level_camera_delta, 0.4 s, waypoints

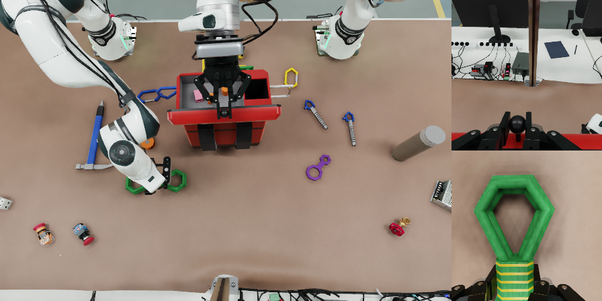R -291 1023 237, 0 100 0, 5 0 -100, 45. L -13 572 298, 4 65 -76, -100 1 -5, 23. Camera 1039, -2 94 33, 100 2 0

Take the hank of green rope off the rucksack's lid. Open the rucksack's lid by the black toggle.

R499499503501500500460 L500499503500500500477
